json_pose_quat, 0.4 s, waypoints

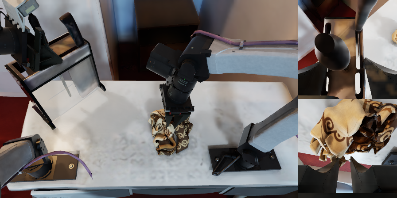R 92 -78 97, -2 15 -99, 4 -99 -16, 21. L 229 246 261, 61 -63 -47, -71 -71 2, 72. Camera -200 18 653, 56 -5 -82, -5 -100 3
{"right": {"position": [0.092, -0.078, 0.097], "rotation": [0.078, -0.997, -0.021, 0.007], "gripper": 0.021}, "left": {"position": [0.229, 0.246, 0.261], "rotation": [0.205, 0.794, -0.325, 0.471], "gripper": 0.072}}

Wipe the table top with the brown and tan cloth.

{"right": {"position": [0.112, -0.018, 0.096], "rotation": [0.077, -0.997, 0.003, 0.008], "gripper": 0.000}, "left": {"rotation": [0.204, 0.794, -0.325, 0.471], "gripper": 0.058}}
